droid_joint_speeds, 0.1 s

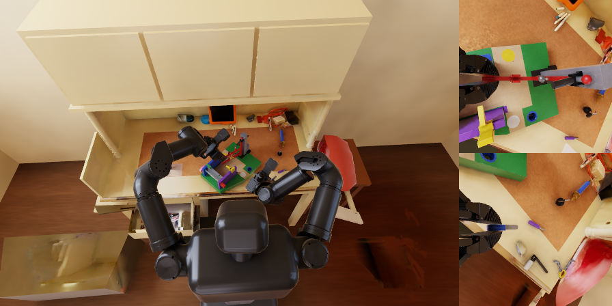R joints 69 -154 -43 -134 -159 -67 -76, 427 -199 71, 42 -44 -80, -71 -71 2, 11. L joints 57 161 43 -84 110 33 -14, 563 47 111, 24 -38 -89, -85 -53 0, 7. Camera -165 36 1249, 55 -2 -83, -5 -100 -1

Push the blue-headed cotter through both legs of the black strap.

[-0.04, 0.02, 0.03, -0.03, 0.02, 0.05, 0.02, 1.00, 0.00, 0.00, 0.00, 0.00, 0.00, 0.00, 0.00, 1.00]
